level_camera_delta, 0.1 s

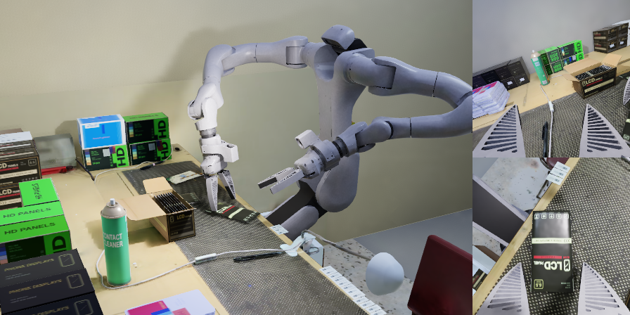R -44 792 1716, 20 97 -13, -54 0 -84, 106. L 94 636 1482, -87 37 -33, -23 28 93, 119. Camera 829, 0 34 94, 100 0 0

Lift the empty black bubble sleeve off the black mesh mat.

R501507499500500500499
